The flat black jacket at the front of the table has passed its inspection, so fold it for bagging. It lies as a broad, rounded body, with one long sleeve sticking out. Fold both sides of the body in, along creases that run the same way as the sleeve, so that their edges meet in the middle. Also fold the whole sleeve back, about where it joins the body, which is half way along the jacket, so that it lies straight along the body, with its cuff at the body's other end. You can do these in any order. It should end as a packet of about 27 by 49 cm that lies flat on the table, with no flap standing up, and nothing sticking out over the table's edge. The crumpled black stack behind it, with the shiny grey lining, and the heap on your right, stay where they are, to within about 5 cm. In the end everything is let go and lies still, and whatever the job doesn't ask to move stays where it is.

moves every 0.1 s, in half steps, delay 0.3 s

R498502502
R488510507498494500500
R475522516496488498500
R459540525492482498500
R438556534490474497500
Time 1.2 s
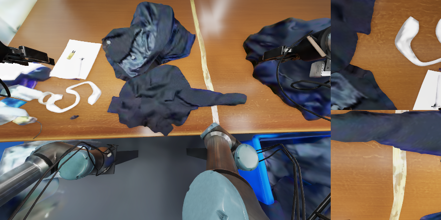C570 R608584336497587549400500495088 L389583325499588547400501496088

R416574541488466497500
R391592547486458495500
R367608546484450493500
R340624542481444489500
R316638531481438487500
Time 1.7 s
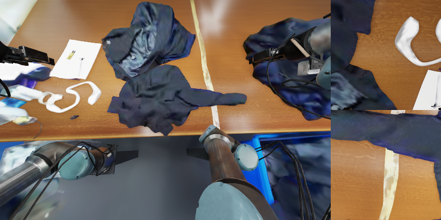C570 R600591341493590544402500482088 L389583325499588547400501496088

R291650517481434485500
R334618508485448487500
R319624491485446485500
R306632470487444483500
R280650447487436481500
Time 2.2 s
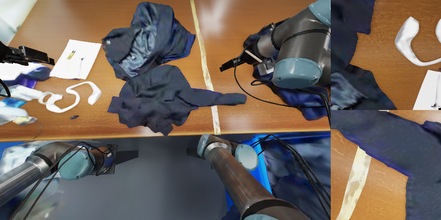C570 R574610346486594532412503453088 L389583325499588547400501496088

R323622451491448483500
R313630427491444481500
R310636404493442480500
R351608417495454484500
R341620394495448482500
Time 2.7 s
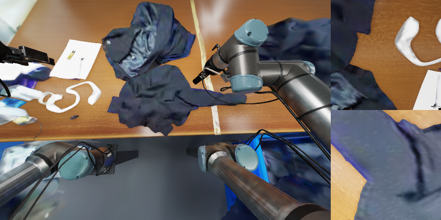C570 R546630341487597522429506430088 L389583325499588547400501496088

R342626372497446480500
R336636344499440478500
R374608370499452482500
R381610357501450482500
R394606348503450482500
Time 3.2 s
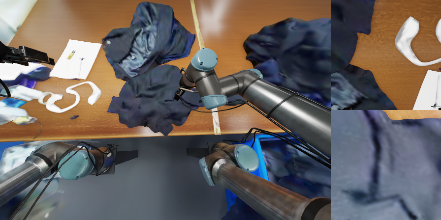C570 R521648326491598516452510413088 L389583325499588547400501496088

R402608338503448482500
R412606333505450482500
R428598340505454484500
R445584357505460486500
R461568382505466488500
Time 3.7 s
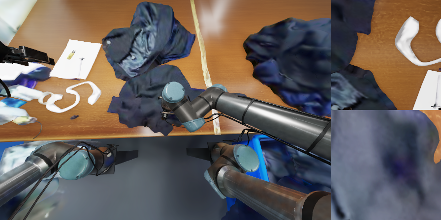C570 R503664303497599515478514403088 L389583325499588547400501496088

R475548413503476492500
R485532445502484494500
R492518468502492498500
R497510484
R500506492
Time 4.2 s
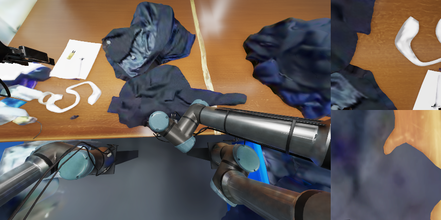C570 R496675285500599517497517402088 L389583325499588547400501496088

R500504496
hold
hold
hold
hold
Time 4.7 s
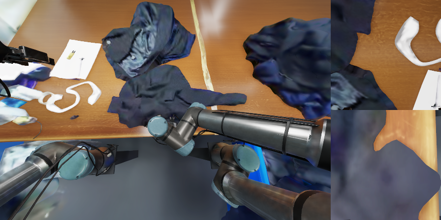C570 R495676283500598517498517402088 L389583325499588547400501496088

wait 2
R500500500500500498460
R500502498500500498460
R502504498500500498460
R500504496
R500504496500500500473
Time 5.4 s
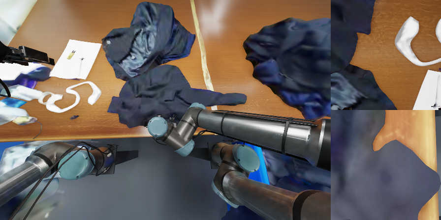C570 R496677283500598517498517402088 L389583325499588547400501496088

R500504496500500500488
R500506496
R502506496
R502508498
R502508498
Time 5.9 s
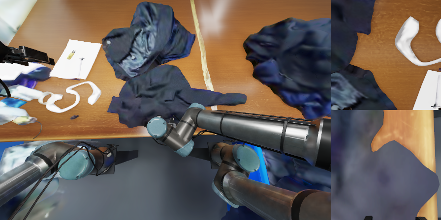C570 R496677282501598517499517402047 L389583325499588547400501496088

R500508498
R500508498
R500508498
R500508498
R500508498
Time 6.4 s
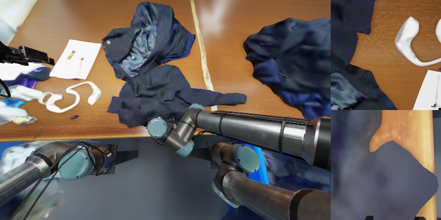C570 R496678282501598517499517402046 L389583325499588547400501496088

R500508498
R500508500
R500508500
R500508500
R500508500
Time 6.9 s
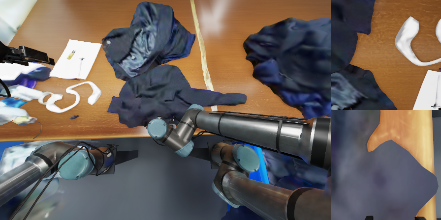C570 R496680282501598517499517402046 L389583325499588547400501496088

R500508500
R500506500
R500506500
R500508500
R500508500
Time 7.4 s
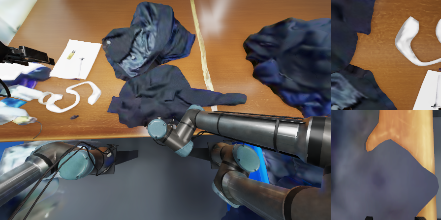C570 R496681282501598517499517402046 L389583325499588547400501496088

R500508500
R500508500
R500508500
R500508500
R500506500
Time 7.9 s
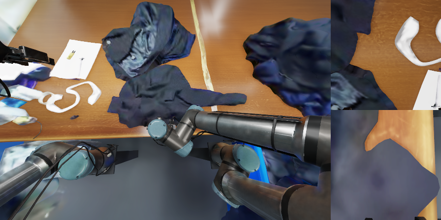C570 R496682282501598517499517402046 L389583325499588547400501496088

R500506500
R500506500
R500508500
R500508500
R500508500
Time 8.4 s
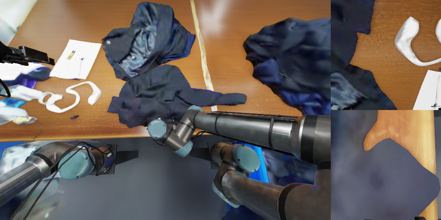C570 R496683282501598517499517402046 L389583325499588547400501496088

R502508500
R500500500
R500500500
R500498500
R500496498
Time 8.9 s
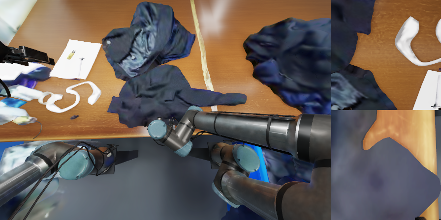C570 R496684282501598518498518402046 L389583325499588547400501496088

R498494498
R498492498
R496492500
R496492500
R498494500500500500460
R498496500500500500460
R498496500500500500460
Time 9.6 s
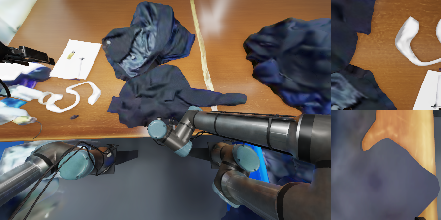C570 R496683281501598517499517402046 L389583325499588547400501496088

R498496502
R498498500500500500469
R500500500500500502483
R498500500500500502488
R500500500500500502488
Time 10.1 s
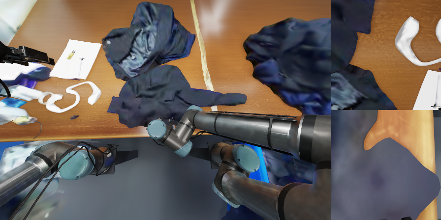C570 R496683281501598517499517402013 L389583325499588547400501496088

R500500500500500500488
hold
hold
hold
hold
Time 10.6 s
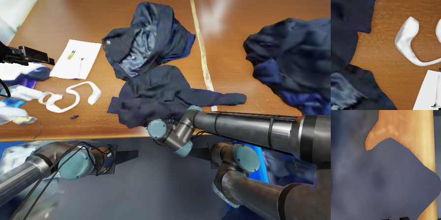C570 R495683281501598517498517402013 L389583325499588547400501496088

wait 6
R500468502486500501490
R500432506470500504490
R499400520456500503490
R500378532446500503490
R501370554442500504490
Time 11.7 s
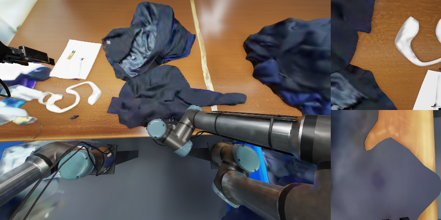C570 R496681282501599515499515401012 L389583325499588547400501496088

R502370570440500504490
R502380590438500504490
R503390606438500504490
R502418596448500503490
R503442584458500503490
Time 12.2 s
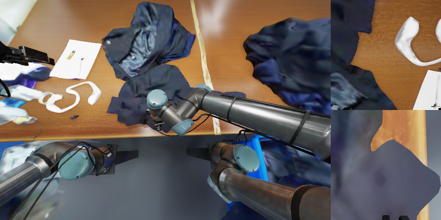C570 R495666287501599489499489401012 L389583325499588547400501496088

R502460568468502502490
R502474558474502502490
R501480552476502501490
R501484550478500501490
R501488542482500501490
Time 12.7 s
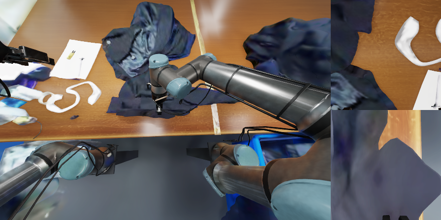C570 R496653302500593463499463407011 L389583325499588547400501496088

R501492542482500501490
R501496542482500501490
R501500544482500501490
R501500546482500501490
R501502546480500501490
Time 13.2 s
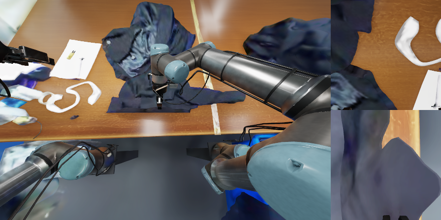C570 R496652308499589455499455411011 L389583325499588547400501496088

R501502548480500501490
R501502542482500501490
R501506542482500499490
R501510542482500499490
R501512542482502499490
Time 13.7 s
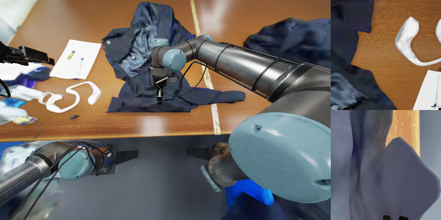C570 R496652315499584445499445416010 L389583325499588547400501496088

R501516544482502501490
R501516544482502501490
R501516546480500501490
R500514540482500501490
R500518538482500501490
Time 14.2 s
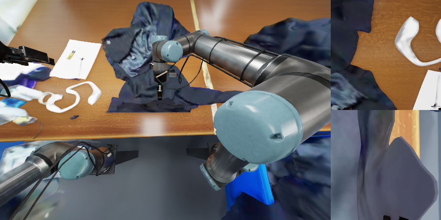C570 R496653322499578438499438422010 L389583325499588547400501496088

R502522536482500501491
R502526536482500501491
R502528538482500501491
R502530538480500499491
R500528536482502499491
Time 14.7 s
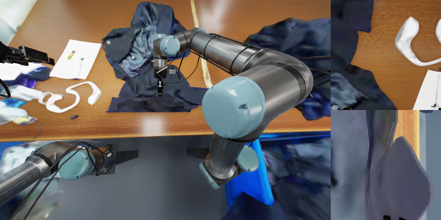C570 R496656328499572431499431428010 L389583325499588547400501496088

R500526534482502499491
R500526530484502501491
R502526526486500501491
R501526522488500501491
R501524520490500501491
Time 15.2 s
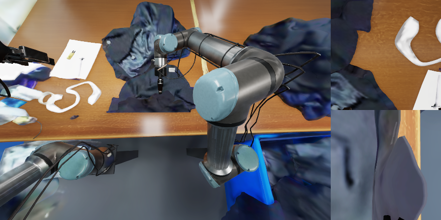C570 R496660333499566425499425434009 L389583325499588547400501496088

R501522518490500501491
R501520516492500500491
R501518514492502500491
R501518512494502500491
R501516510494502500491
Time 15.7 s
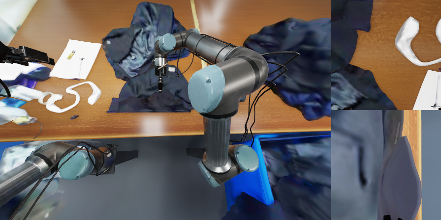C570 R496663336499562421500421438009 L389583325499588547400501496088

R501514510
R501512510494500500491
R500512508
R500510508
R500510508
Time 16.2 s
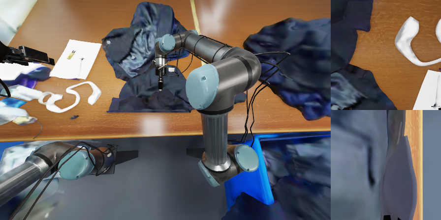C570 R496666338499559419499419441009 L389583325499588547400501496088

R500508506496500500491
R500508506
R500508506
R500508506
R500508506496502500491
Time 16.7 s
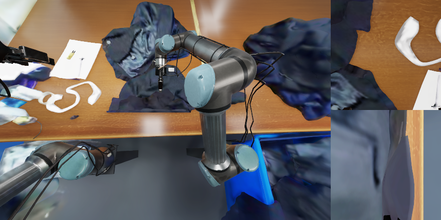C570 R496667339499557418500418443009 L389583325499588547400501496088

R500506506
R500506506
R500506506
R500506506
R500506506496500500491
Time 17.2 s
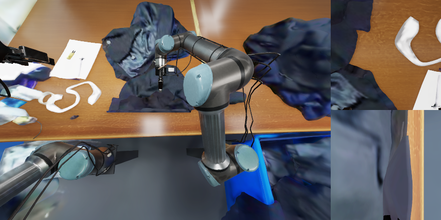C570 R496668340499556417500417444009 L389583325499588547400501496088

R500506504
R500504502
hold
hold
hold
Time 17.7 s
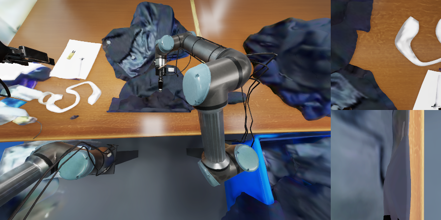C570 R496669340499555417500417445009 L389583325499588547400501496088

hold
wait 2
R500498502500500500531
R500498504500500500531
R501486518502500500531
R502476530502500500531
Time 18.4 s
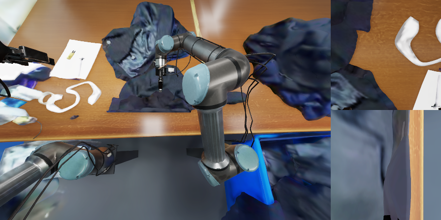C570 R496669340499555416500416445009 L389583325499588547400501496088

R501450548518500499519
R502428564532500500505
R510392560546500499500
R517360555558500500500
R516382539548500499500
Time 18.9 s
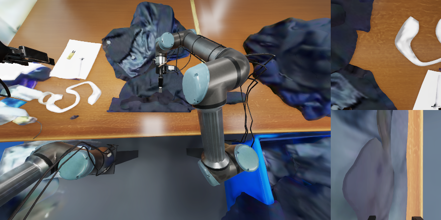C570 R496666344499557418499418443040 L389583325499588547400501496088

R513414521534500500500
R509448511520500499500
R504472504510500499500
R502486502
R500492500
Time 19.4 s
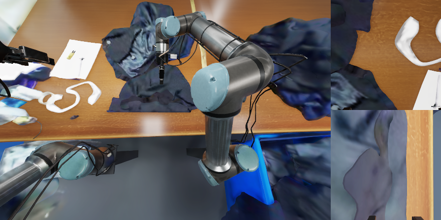C570 R498650351499574433499433426041 L389583325499588547400501496088

R500496500
hold
hold
hold
hold
